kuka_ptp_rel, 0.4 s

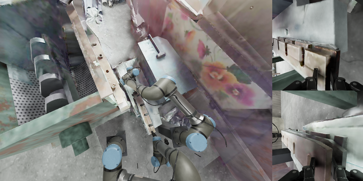R joints -53 -173 -44 -106 110 -81, 500 41 -241, -80 -15 -57, 54 20 -81, 33. L joints -185 -153 -122 -19 133 -31, 14 -85 -240, 70 21 -68, -66 -18 -73, 28. Camera 219 144 895, 26 -9 -96, -12 -99 6

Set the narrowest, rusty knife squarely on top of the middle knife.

R: PTP_REL {A1 0.00, A2 -0.03, A3 -0.05, A4 0.03, A5 0.01, A6 -0.01}
R: GRIP(1.7)
L: PTP_REL {A1 -0.60, A2 0.17, A3 0.60, A4 -1.53, A5 -0.34, A6 -0.80}
L: GRIP(40.3)
